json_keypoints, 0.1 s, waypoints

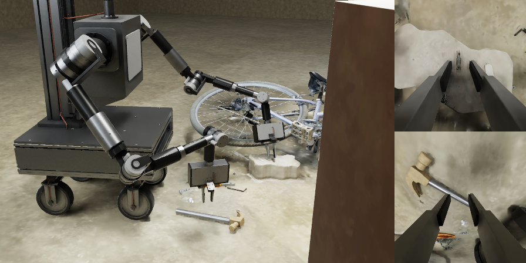R 410 -192 130, -3 10 -99, -94 -35 -1, 26. L 688 323 109, 16 -37 -92, -91 -41 0, 26. Camera 535 -1711 970, -10 93 -34, 99 11 0
{"right": {"points": [413.2, -203.9, 249.7, 431.2, -183.7, 130.5, 387.9, -199.6, 130.2]}, "left": {"points": [668.3, 366.5, 219.4, 667.1, 313.2, 109.5, 709.0, 332.0, 109.5]}}

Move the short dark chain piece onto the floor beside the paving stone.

{"right": {"points": [413.8, -207.5, 248.3, 432.2, -187.5, 129.1, 388.2, -203.4, 128.8]}, "left": {"points": [671.4, 362.8, 215.8, 670.3, 308.6, 106.2, 712.4, 327.6, 106.1]}}
